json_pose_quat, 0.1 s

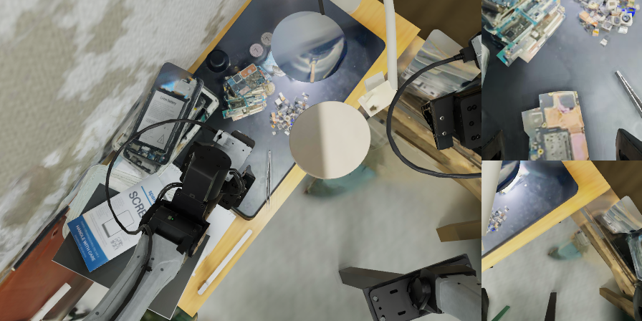R 277 -359 311, 48 -1 -87, 0 -100 1, 98. L 342 -37 72, 46 -46 -75, -76 -65 -6, 76. Camera 178 -8 960, 17 -6 -98, -31 -95 0
{"right": {"position": [0.277, -0.359, 0.311], "rotation": [0.005, 0.968, 0.002, 0.250], "gripper": 0.098}, "left": {"position": [0.342, -0.037, 0.072], "rotation": [0.119, 0.847, -0.400, 0.329], "gripper": 0.076}}

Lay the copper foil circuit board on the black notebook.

{"right": {"position": [0.278, -0.359, 0.311]}, "left": {"position": [0.344, -0.041, 0.091], "rotation": [0.125, 0.844, -0.387, 0.350], "gripper": 0.077}}
